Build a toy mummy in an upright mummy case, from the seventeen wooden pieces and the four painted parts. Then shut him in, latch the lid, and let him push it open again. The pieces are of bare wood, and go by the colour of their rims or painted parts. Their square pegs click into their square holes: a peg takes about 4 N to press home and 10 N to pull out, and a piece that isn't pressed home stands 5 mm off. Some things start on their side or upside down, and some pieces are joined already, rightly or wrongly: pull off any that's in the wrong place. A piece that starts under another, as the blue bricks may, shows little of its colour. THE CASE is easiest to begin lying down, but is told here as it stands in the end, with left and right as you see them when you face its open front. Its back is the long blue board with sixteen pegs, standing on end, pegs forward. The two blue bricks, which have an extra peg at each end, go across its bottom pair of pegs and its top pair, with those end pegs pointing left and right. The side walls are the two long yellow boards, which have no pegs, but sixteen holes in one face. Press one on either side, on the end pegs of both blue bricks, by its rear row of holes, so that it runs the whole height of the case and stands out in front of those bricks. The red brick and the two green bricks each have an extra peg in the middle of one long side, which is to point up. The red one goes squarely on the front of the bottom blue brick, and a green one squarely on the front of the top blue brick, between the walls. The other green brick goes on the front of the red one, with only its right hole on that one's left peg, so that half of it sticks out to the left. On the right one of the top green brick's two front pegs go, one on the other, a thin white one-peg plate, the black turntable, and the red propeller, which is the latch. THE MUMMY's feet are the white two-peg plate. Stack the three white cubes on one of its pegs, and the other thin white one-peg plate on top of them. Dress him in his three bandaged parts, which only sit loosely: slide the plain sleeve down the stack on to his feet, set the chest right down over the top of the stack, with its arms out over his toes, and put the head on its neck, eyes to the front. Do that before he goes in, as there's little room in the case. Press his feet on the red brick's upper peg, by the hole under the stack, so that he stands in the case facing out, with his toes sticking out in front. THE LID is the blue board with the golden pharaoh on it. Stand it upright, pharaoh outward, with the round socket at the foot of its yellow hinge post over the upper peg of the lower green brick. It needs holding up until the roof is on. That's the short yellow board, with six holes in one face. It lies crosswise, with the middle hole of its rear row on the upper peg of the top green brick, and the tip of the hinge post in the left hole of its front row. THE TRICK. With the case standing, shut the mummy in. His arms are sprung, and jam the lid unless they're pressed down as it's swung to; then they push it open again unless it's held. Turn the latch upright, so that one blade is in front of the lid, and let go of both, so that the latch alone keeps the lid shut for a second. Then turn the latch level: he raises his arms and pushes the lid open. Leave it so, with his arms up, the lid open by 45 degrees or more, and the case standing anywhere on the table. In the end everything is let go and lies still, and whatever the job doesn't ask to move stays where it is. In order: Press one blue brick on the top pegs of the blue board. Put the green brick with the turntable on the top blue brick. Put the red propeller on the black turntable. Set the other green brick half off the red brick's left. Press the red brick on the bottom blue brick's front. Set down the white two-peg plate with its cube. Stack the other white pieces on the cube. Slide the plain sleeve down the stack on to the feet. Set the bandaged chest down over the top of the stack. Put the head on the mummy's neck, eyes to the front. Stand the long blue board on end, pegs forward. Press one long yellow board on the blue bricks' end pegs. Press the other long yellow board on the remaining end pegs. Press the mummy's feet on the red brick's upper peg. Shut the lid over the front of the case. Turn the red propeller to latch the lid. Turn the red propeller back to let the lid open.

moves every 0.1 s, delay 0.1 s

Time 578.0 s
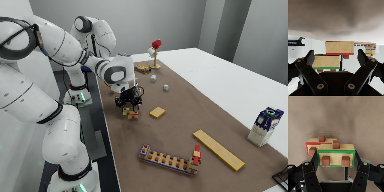C532 R475648439501600501401501487064e399530362 L480655445508538408599504511087e407542544

L510505481498498500500
L509506482
L508506484
L508506485499497501500
L508506486499497501500
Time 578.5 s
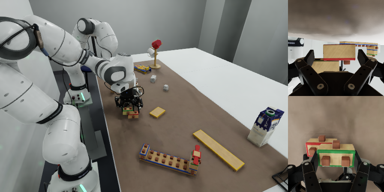C532 R475648439501600501401501487064e399530362 L481656441508537408599504510087e410545543

L508506486499497501500
L507505488498497500500
L507504490498497500500
L507504493
L507503495
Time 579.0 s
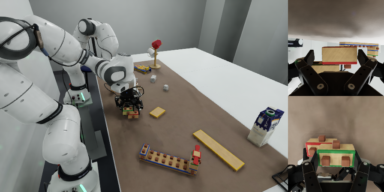C532 R475648439501600501401501487064e399530362 L481658438508537407599504511087e412547542

L506502496
L506502496
L504502496
L503501496
L502500498
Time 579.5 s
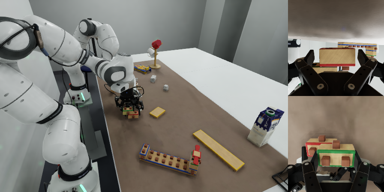C532 R475648439501600501401501487064e399530362 L482658437510536407599505513087e413547542

hold
hold
L500499502
hold
hold
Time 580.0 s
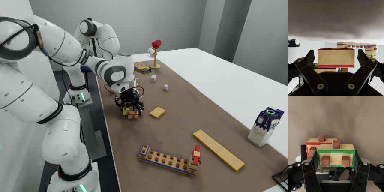C532 R475648439500600501401501487064e399530362 L483658436511536407599505513087e414548542

hold
hold
hold
L498500500
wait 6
L499500501501500500460
L499500501501500500460
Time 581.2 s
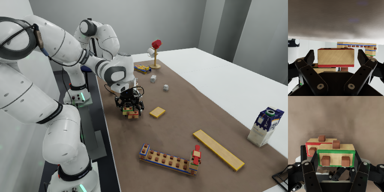C532 R475648438500600500401500487064e399530362 L483658436511536407599505513086e414548542

L499500501500500500460
L499499500500500500460
L500499500500500500460
L500499501500500500460
L500499500500500500460
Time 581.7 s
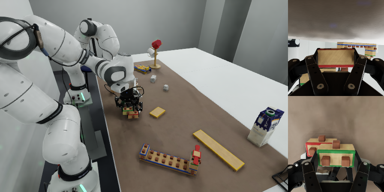C532 R475648438500600500401500487064e399530362 L483658437511536407599505513064e414548542

L500499500
L500499500
L500499500
L500499500
L500499500
L500499500
L499499500
L500499500
R500500500500500500514 L500499500
R500500500500500500511 L500499500
R500500500500500500511 L500499500
R500500500500500500506 L500499500
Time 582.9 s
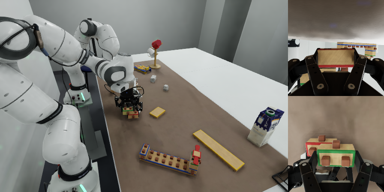C532 R475648439500600501401500487075e399530362 L483658437511536407599505513064e414548542

L499499500
L500499500
L499499500
L500499500
L500499500
L500499501
L500499500
R499504499 L499499500499500498490
R498507500 L499500500498500495490
R498508501 L499500500497500494490
R498508501 L499500500497501496490
R499506501 L499499500497501498490
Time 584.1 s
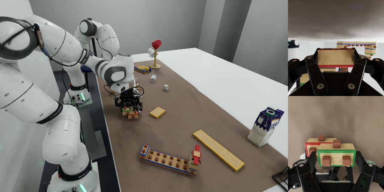C532 R475649439500600500401500487075e399530362 L483658436512535407599501513064e414548542

R500505501
R500504501
R500504501
R500504501
R500504501
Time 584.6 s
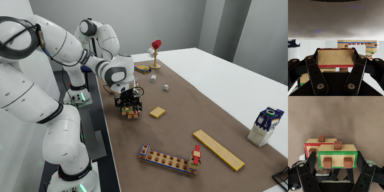C532 R474649439500600500401500486075e400530362 L482658437512533406599500513064e414548542

R500503500 L501502500
L501502499
L501502499
L501502498
L501502498
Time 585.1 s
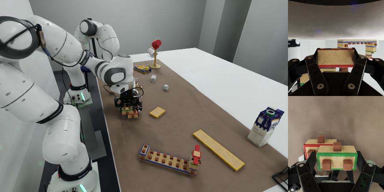C532 R474650439500600500401500487075e400530363 L482658437512532406599500513064e414548543

L501502499
L501501499
L502501499
L502501499
L502500499
L502500499
L503500499
L503500499
L502500499
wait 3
